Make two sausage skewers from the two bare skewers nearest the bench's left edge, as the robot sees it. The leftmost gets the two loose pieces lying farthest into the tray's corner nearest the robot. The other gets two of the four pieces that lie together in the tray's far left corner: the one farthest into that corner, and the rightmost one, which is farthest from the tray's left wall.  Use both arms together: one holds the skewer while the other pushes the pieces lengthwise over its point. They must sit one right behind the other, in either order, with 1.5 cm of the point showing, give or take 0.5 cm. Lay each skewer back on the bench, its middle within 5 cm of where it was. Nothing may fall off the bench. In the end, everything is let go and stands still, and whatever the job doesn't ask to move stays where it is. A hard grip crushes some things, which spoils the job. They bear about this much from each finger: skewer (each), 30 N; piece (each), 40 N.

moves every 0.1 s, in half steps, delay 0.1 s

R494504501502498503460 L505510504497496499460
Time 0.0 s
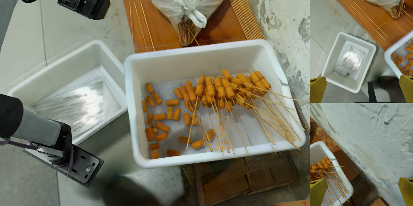C564 R596624304540557572587499451094 L458627374519590539588501453094

R489508501503496505460 L509518511495494498460
R476518502508490514460 L521542525487484498460
R465522503513486520477 L529560536483478498460
R468512504515486519485 L527554533485478497468
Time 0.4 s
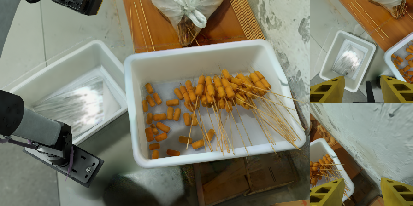C564 R594627303537559572588502453041 L460630375518592536590499456036

R465504511519484522500 L526556538485474497487
R462504514521484525500 L527554540485470497500
R459510513520482528500 L533562543483468498500
R457510513519480530500 L537572546481466499500
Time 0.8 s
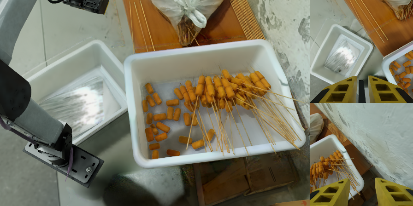C564 R590631303526559577591513460033 L465639381515595528594495466014

R455506514521480530500 L534574545481464499500
R455504514521478530500 L533570543482464501500
R455504514522478531500 L533570543482464501500
R458502514520478532500 L534568545482464501500
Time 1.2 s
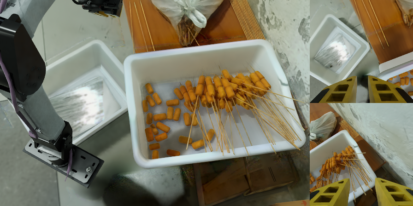C564 R584636303511557581591528468033 L471652387511598518598492482014

R455500514520478532500 L536560549485464502500
R455498514520476532500 L537556550486464503500
R454498512520476532500 L536558549486464503500
R456498511519476530500 L533560543484464504500
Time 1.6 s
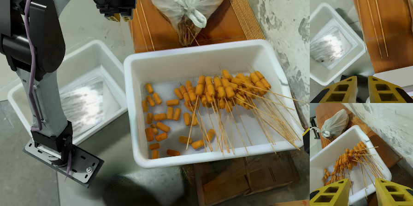C564 R579640304496553584587543477033 L477663394507599509600493498014

R456496511518476531500 L531566540485466506500
R456496511518476531500 L530566538485468506500
R457496510518476531500 L532570537486472508500
R452498508517472534500 L531570535488476507500
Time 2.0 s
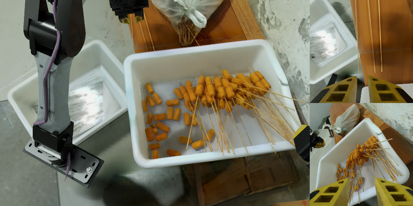C564 R574644305480548585581557486033 L483675402504600503599495513014

R448498506516470537500 L530572534491480505500
R456492506515474531500 L522556522493486504500
R451496507514472533500 L514542517496490505500
R448500506516470537500 L513532516497494504500
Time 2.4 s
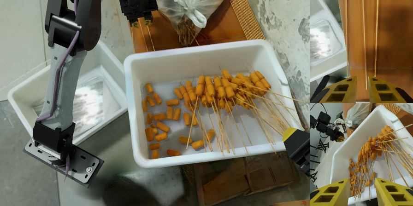C564 R568647305464541584571570496033 L487686407503600499598498522014

R446508505512470539500 L509518511
R447506504510470538500 L505514504
R453492506513474532500 L499508498
R459484505515476526500 L496506497
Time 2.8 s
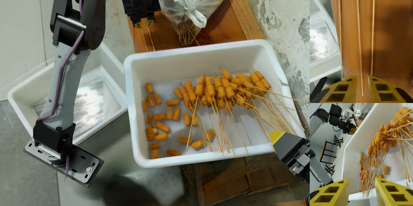C564 R562653305448533579556583502033 L489688409503600500597497523014

R463486503513480520500 L496506497
R469482501513482516500 L498506497
R470486500512484514500 L496506497
R475490500510484513500 L496506493
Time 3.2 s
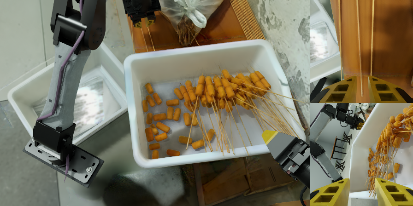C564 R557654306439525576546589508033 L489688409502600500597498524014

R474492498509486511500 L496504493
R477492499509486511500 L497502495
R480490497509488509500 L498500497
R486488499507490505500
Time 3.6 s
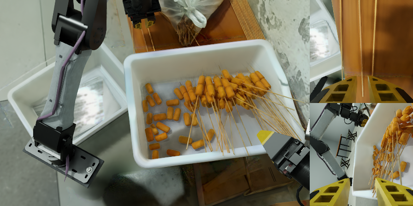C564 R555655307435521573540591510033 L489689409501600498597499524014

R489486497508492502500
R489486497507494501500
R489488497507494501500
R492490498507494501500
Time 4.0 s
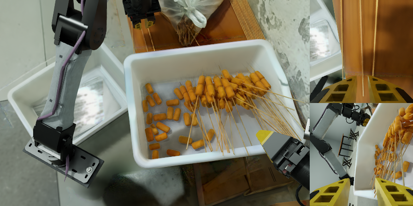C564 R555654307434519573539591511033 L489689408501600498597500524014

R494492497506496499500
R496496497
hold
hold
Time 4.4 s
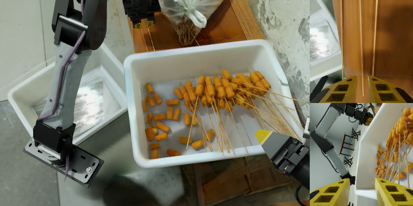C564 R554653306433518572539591514033 L489689409501600498597499524014

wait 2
L500508500
L498516501
L499530503
L497544504
L497554502
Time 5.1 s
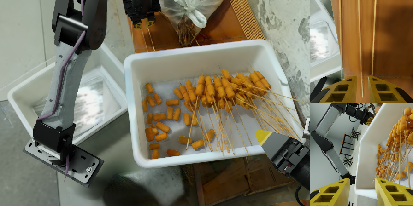C564 R554653306432517572539591515033 L489690409501600499597499524014

L496554500
L497542502
L498532501
L499528503
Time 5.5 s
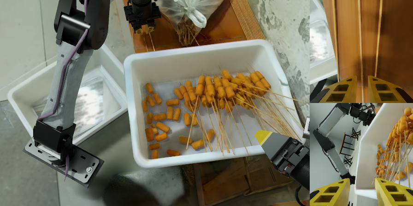C564 R554653306432517572539591515033 L489696409501600498597500524014

L497526499
L496528497
L495530496
L495526496
